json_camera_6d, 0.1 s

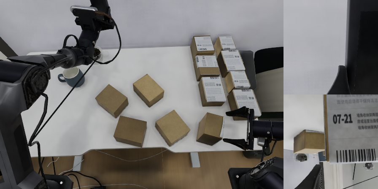R 320 120 645, -79 4 62, -32 83 -46, 99. L -159 -326 670, 20 -89 40, 98 16 -12, 62. Camera 770, -3 -48 -88
{"right": {"position": [0.320, 0.120, 0.645], "rotation": [0.531, 0.559, 0.637, -0.318, 0.828, -0.462], "gripper": 0.099}, "left": {"position": [-0.159, -0.326, 0.670], "rotation": [-0.045, -0.417, -0.908, 0.980, 0.159, -0.122], "gripper": 0.062}}

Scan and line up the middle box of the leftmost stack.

{"right": {"position": [0.301, 0.128, 0.671], "rotation": [0.543, 0.533, 0.649, -0.295, 0.845, -0.446], "gripper": 0.099}, "left": {"position": [-0.159, -0.326, 0.670], "rotation": [-0.045, -0.418, -0.907, 0.980, 0.159, -0.122], "gripper": 0.045}}
